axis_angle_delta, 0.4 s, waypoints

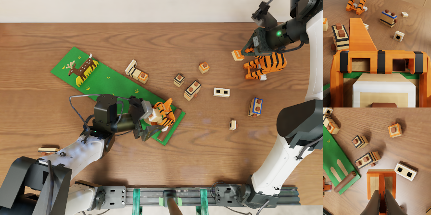R 431 -234 248, 17 46 -87, 26 -87 -42, 5. L 257 42 125, 24 -92 -32, -93 -31 20, 78. Camera 65 33 784, 33 -1 -95, -1 -100 0

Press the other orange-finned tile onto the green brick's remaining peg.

right position: -7.8 11.5 3.5; rotation: 0.81 0.57 0.13 17.7; gripper: 0.0
left position: -0.2 -0.1 0.0; rotation: -0.38 0.04 -0.92 0.4; gripper: 3.7
